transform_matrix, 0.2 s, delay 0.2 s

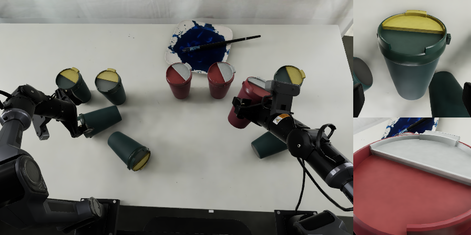R 316 -145 191, 69 39 -61, 10 -89 -45, 78. L 296 367 121, 23 -22 -95, 86 50 9, 99. Camera -2 -13 843, 38 10 -92, 6 -99 -8
right matrix: 0.714 0.099 0.693 0.316 -0.252 -0.887 0.387 -0.145 0.653 -0.451 -0.608 0.191; gripper: 0.078
left matrix: -0.452 0.863 0.225 0.296 0.839 0.497 -0.221 0.367 -0.303 0.089 -0.949 0.121; gripper: 0.099

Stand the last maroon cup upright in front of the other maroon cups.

right matrix: 0.477 0.325 0.817 0.338 -0.024 -0.924 0.382 -0.041 0.879 -0.202 -0.433 0.152; gripper: 0.060
left matrix: -0.450 0.864 0.226 0.296 0.840 0.495 -0.222 0.367 -0.304 0.090 -0.948 0.121
